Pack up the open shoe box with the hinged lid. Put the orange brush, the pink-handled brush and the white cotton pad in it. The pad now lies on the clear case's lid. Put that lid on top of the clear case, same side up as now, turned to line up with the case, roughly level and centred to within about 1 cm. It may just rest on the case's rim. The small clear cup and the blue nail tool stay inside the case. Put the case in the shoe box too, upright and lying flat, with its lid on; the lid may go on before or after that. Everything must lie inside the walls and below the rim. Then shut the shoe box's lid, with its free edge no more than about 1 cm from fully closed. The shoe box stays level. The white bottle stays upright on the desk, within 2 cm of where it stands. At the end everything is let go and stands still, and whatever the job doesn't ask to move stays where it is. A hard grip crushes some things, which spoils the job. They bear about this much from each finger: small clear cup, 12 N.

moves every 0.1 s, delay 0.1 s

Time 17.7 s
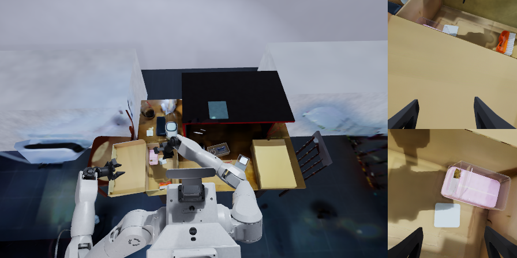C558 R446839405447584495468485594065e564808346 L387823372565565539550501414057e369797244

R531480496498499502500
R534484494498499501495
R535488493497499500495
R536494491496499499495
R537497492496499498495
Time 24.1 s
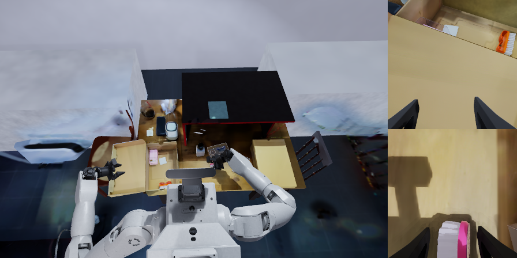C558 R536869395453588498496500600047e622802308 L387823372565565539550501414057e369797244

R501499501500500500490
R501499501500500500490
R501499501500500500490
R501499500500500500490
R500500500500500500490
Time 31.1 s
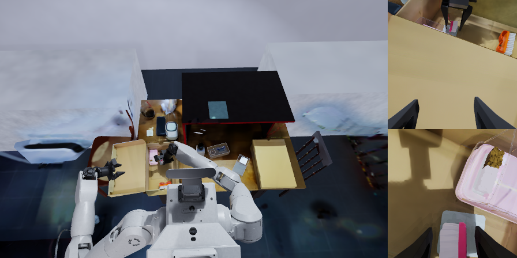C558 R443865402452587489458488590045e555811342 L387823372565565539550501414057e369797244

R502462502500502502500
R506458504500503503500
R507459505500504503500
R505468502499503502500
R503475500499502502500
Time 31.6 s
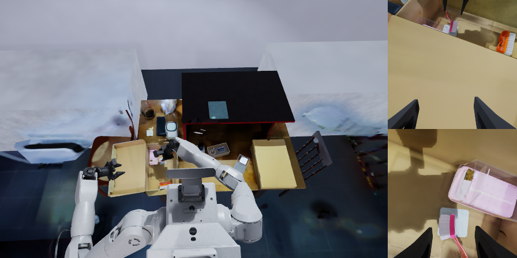C558 R444847403448585491463487592045e559810344 L387823372565565539550501414057e369797244

R502487500
R502496499
R502500499
hold
hold
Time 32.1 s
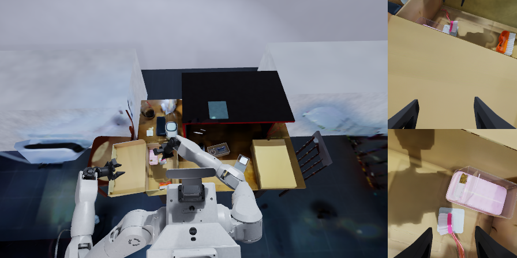C558 R444843403447585492464486592045e560809344 L387823372565565539550501414057e369797244

hold
hold
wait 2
R507491499
R514481498499500502500
R523474498498501504500
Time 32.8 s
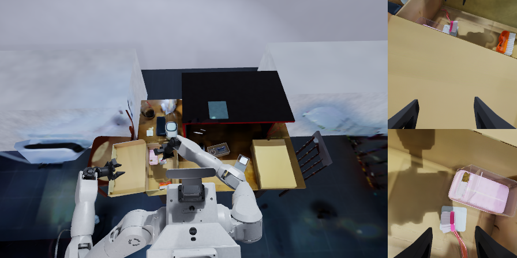C558 R446840402447584490463488592045e563809344 L387823372565565539550501414057e369797244

R530474500498502504500
R535480497498502504495
R535487494497503503495
R536494493496504502493
R537497494495505502500
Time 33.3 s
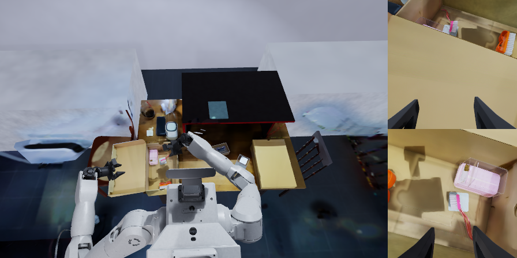C558 R462830402441580489468490594039e576809341 L387823372565565539550501414057e369797244

R538499493495505502500
R538501493496505501500
R538503493496504500500
R537504493497504500500
R538504494498503500500
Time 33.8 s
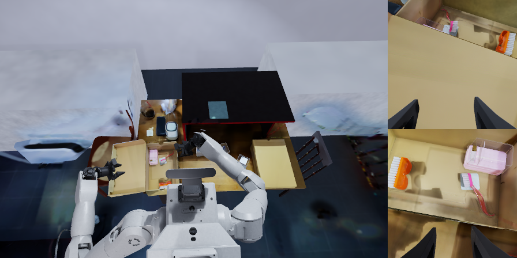C558 R480829400438578488476496597037e590809333 L387823372565565539550501414057e369797244

R538505493498502500500
R538507494498501499500
R537507495
R537508495500500498500
R538508494
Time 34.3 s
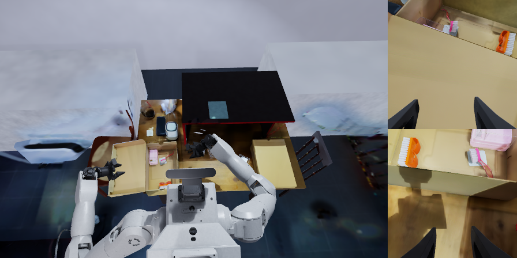C558 R498831399439578488479499598037e602807326 L387823372565565539550501414057e369797244

R538509494500499498500
R538509494500499498500
R537509495500499497500
R537508495
R538508495500498498500
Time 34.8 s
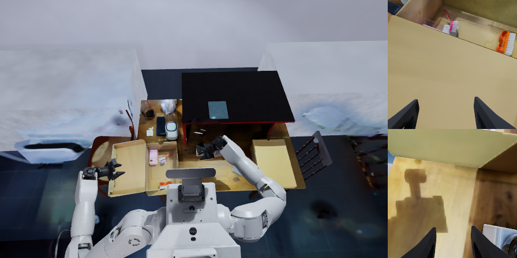C558 R515835397441580487477499597037e614803319 L387823372565565539550501414057e369797244

R538509495
R538510496500499498500
R537511497500499497500
R537513502
R536513506501499498500
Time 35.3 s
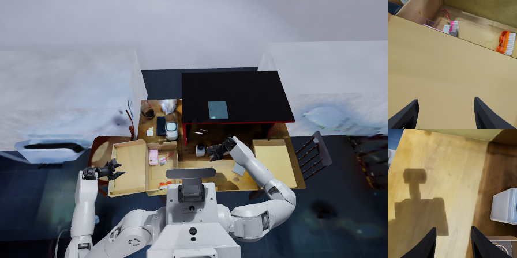C558 R533839396444582485474500597037e622798314 L387823372565565539550501414057e369797244

R533515513
R528516516
R517511513
R509508514
R506507516
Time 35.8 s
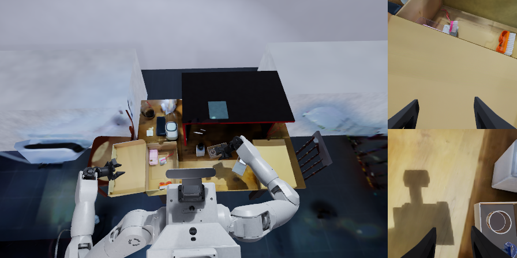C558 R545845402446583485474500597037e624796314 L387823372565565539550501414057e369797244

R506508518
R505507512500499499500
R503506510e498497510
R501505510e498497509
R502502511
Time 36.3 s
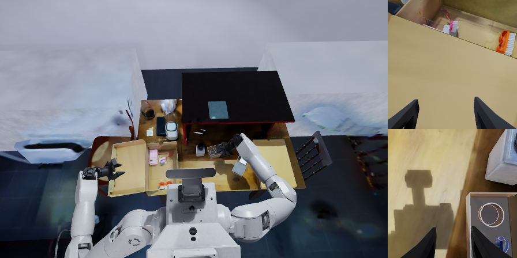C558 R547849407447583484472501596037e622796318 L387823372565565539550501414057e369797244

R502502510
R500503509
R499503508
R500503508
R500501505
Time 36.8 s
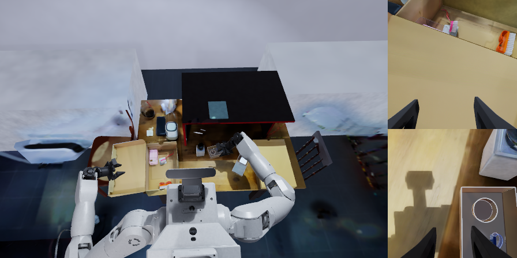C558 R548850411446583485473500596037e621796320 L387823372565565539550501414057e369797244

R499501503
R499501501
R499501501
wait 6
R499507503
R499515506
R498521506
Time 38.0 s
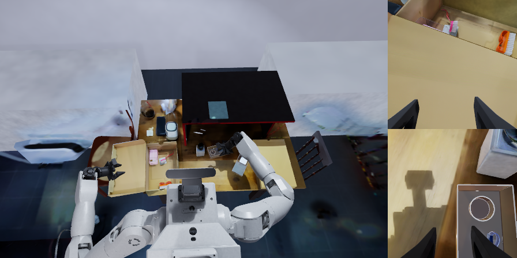C558 R549853413446583485473500596037e619797321 L387823372565565539550501414057e369797244

R498523504
R498520502
R499517501
R499511500
R500508500
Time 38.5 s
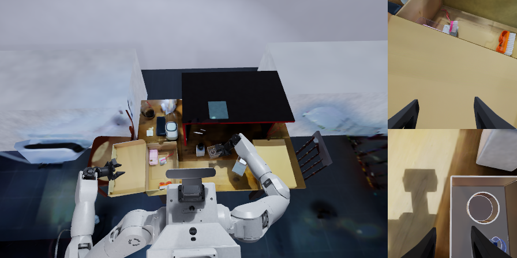C558 R548861415446583485473500596037e616799322 L387823372565565539550501414057e369797244

R500504500500501500464
R500502499500501500464
R500501499500500500478
hold
hold
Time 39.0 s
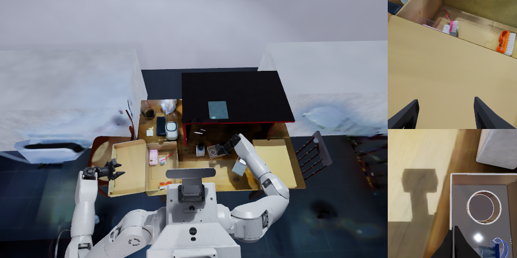C558 R548862415446583485473499596002e616799322 L387823372565565539550501414057e369797244

hold
R504491496
R508481494
R509475488
R513473486
R509482491
R504493496
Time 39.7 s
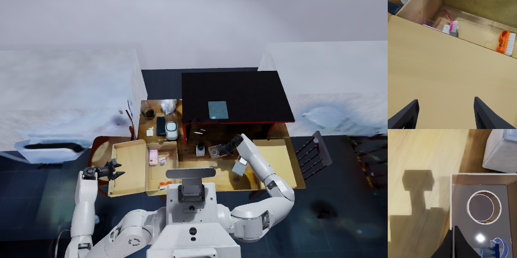C558 R551853410446583486472499596002e621797319 L387823372565565539550501414057e369797244

hold
R498500499
hold
hold
hold
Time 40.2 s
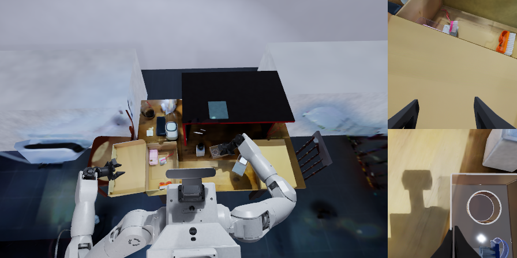C558 R552853410446583486473499596002e623795317 L387823372565565539550501414057e369797244

hold
R500494490
R499489480
R499485470
R504483469
R500482469
R495482469
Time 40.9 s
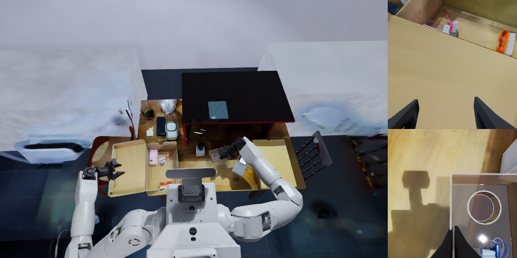C558 R551846397446583485473500596002e629792311 L387823372565565539550501414057e369797244

R487482472500499500499
R482482475
R474483481500498501499
R470483487501497502499
R467486494501497502499
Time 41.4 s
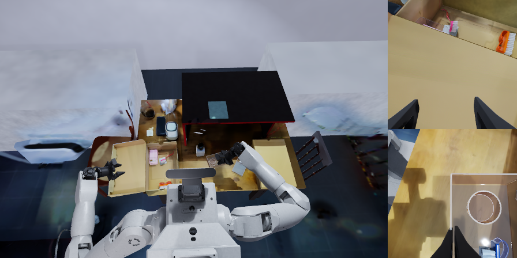C558 R542838385446582483471501596002e633790307 L387823372565565539550501414057e369797244

R463487497501497501499
R462488499500497501499
R461487501500497502499
R463487503501497502499
R462487502501497502499
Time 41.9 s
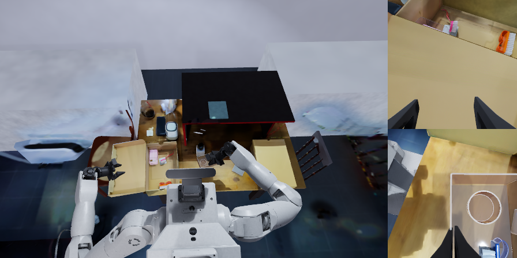C558 R524833383445581479467501594002e625796313 L387823372565565539550501414057e369797244

R462487501501497501499
R462487502501497501499
R461488501501497502499
R462489501501497502499
R462490501501497501499
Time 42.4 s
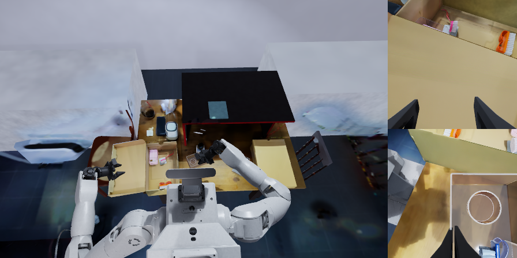C558 R507829382444580477462500593002e615801321 L387823372565565539550501414057e369797244

R462490501
R461490502501498501499e478503523
R462491501e479502523
R463491502501498501499
R462491503
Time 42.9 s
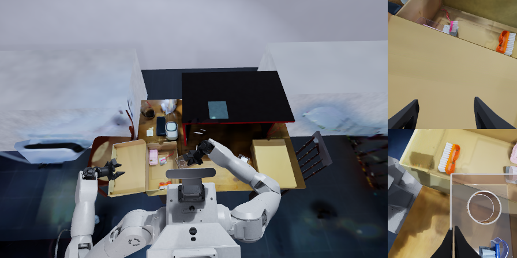C558 R489826379445579474458502591002e603804330 L387823372565565539550501414057e369797244

R461493502
R461494501501498501499
R461494500
R462494501
R461494500e473500518
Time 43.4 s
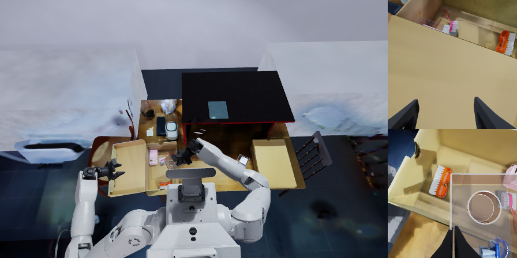C558 R471824378446579473457501590002e589806337 L387823372565565539550501414057e369797244

R461494500501499501499e472499518
R462495501
R462496501501499500499
R465506499
R468515498502501500499
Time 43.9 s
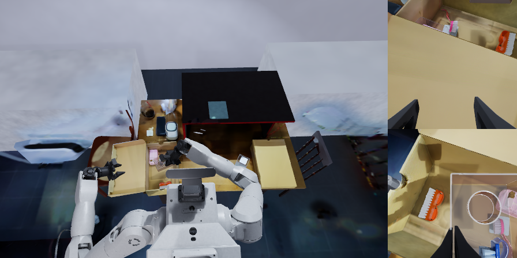C558 R453823377446579472455501589002e577808342 L387823372565565539550501414057e369797244

R480526497501502499499
R489535494500503498499
R496539495500503498499
R498539496501504499499
R498538496501503499499
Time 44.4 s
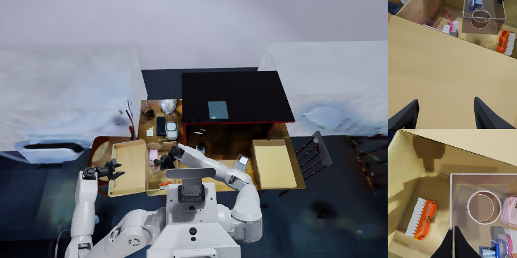C558 R447839375446581476460500592002e570812338 L387823372565565539550501414057e369797244

R498538495501503498499
R497537494500503498499e492514481
R497536495501503499499e492514480
R496532495
R499528498
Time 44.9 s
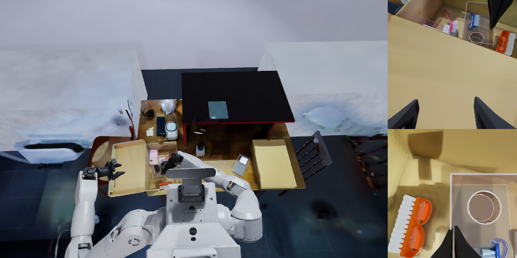C558 R446857372447582479464501593002e569818330 L387823372565565539550501414057e369797244

R500519501
R499511502
R499505502
R499503502
R500502502500501500525
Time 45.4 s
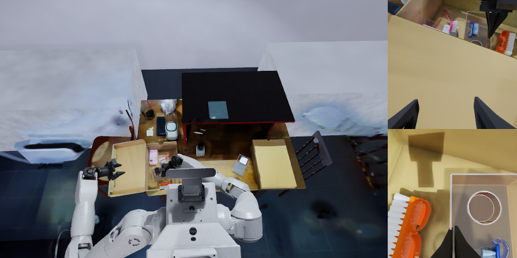C558 R446862372447582479464501593002e568819328 L387823372565565539550501414057e369797244

R500502502500501500525
R500501502501500500519
hold
hold
hold
